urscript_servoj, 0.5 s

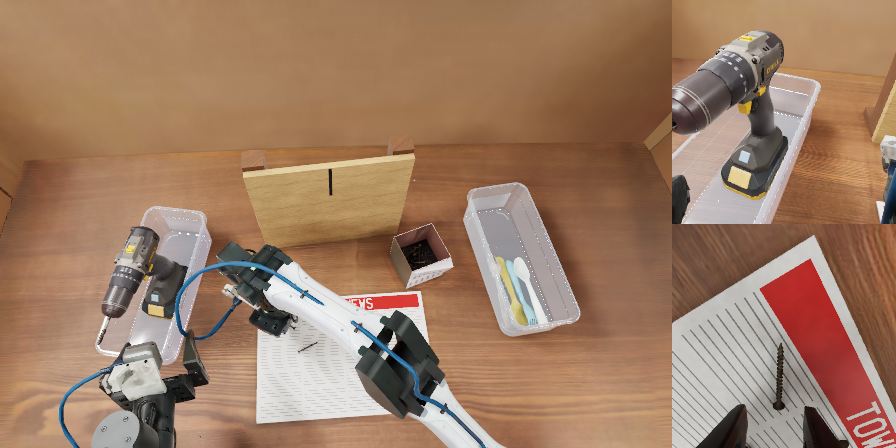R joints 52 145 131 -76 1 -10, 309 125 48, 0 -1 -100, 87 -49 0, 27. L joints 22 10 15 -20 13 2, 224 303 209, 96 17 -24, 18 -98 2, 95. Camera 45 21 933, 47 -1 -88, -3 -100 -1
servoj([0.9042, 2.5282, 2.2847, -1.3348, 0.0141, -0.1691]) # right
rq_move(184) # right
servoj([0.3812, 0.1685, 0.2683, -0.3535, 0.2205, 0.0404]) # left
rq_move(0) # left

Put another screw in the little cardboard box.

servoj([0.8960, 2.4573, 2.0353, -1.1690, 0.0139, -0.1748]) # right
rq_move(180) # right
